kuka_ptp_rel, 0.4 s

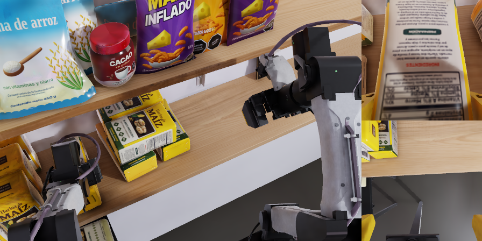R joints -23 63 93 -93 -11 -19, 188 -277 334, 50 -1 -87, -2 -100 0, 94. L joints -10 87 42 -2 -4 -5, 380 177 88, 68 -4 -74, -7 -100 -1, 74. Camera -175 119 915, 56 -27 -78, -43 -90 0

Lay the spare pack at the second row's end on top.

L: PTP_REL {A1 -0.02, A2 -3.68, A3 6.11, A4 -10.82, A5 -0.29, A6 0.34}
L: GRIP(34.5)
